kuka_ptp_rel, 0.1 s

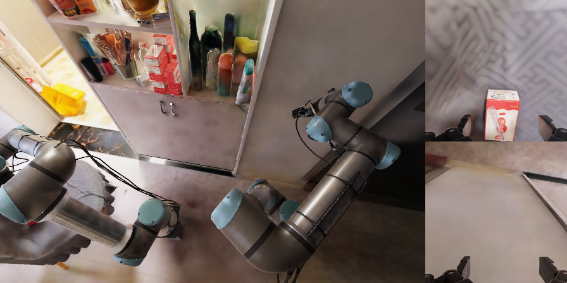R joints 45 -126 110 -95 -69 -40, 377 -362 432, 50 1 -87, 1 100 2, 87. L joints 156 -51 67 -93 -74 210, 85 1014 122, -33 -9 -94, 55 -83 -11, 86. Camera -191 44 1056, 56 1 -83, 2 -100 1

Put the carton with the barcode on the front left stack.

R: GRIP(87.2)
L: PTP_REL {A1 -0.43, A2 1.59, A3 -0.13, A4 0.57, A5 1.66, A6 -0.36}
L: GRIP(72.1)
